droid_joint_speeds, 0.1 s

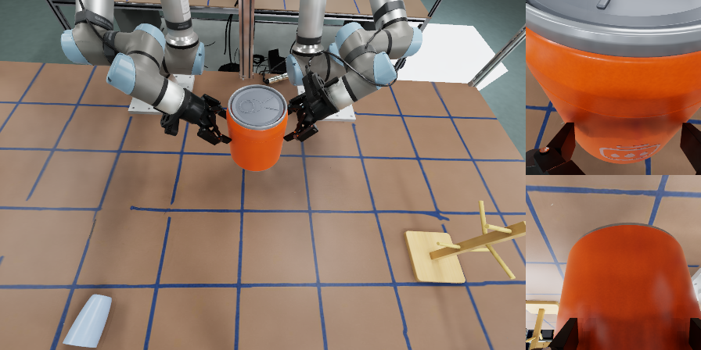R joints 90 -97 126 -115 -42 84, 382 -40 234, -5 74 -67, -100 -6 1, 89. L joints -77 -73 -132 -73 43 101, 370 118 235, 6 -74 -67, -100 -8 0, 89. Camera 871 15 817, -49 6 -87, 1 100 6

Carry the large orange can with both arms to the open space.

[0.12, 0.08, 0.07, -0.28, 0.00, 0.18, 0.00, 0.15, 0.02, -0.07, -0.11, 0.03, 0.21, 0.00]
